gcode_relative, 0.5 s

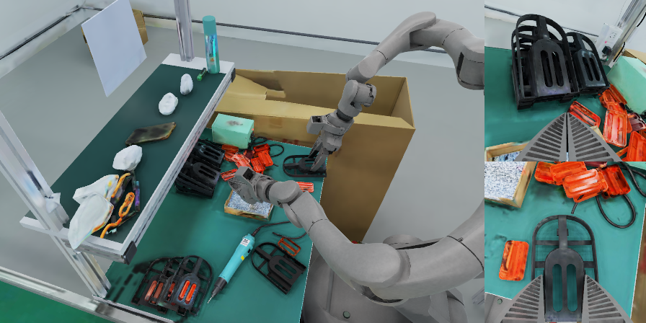R 413 -217 48, 27 4 -96, 25 -97 3, 55. L 680 -31 56, 69 -47 -55, -34 -88 33, 0. Camera 426 727 983, 19 -67 -72, -96 -27 0

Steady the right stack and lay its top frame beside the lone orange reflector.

T1 G91 G1 X-0.7 Y0.1 Z-10.0 A0.0 B-0.1 C0.0 S15.0
T2 G91 G1 X-2.8 Y7.9 Z1.5 A0.0 B0.0 C0.1 S0.0
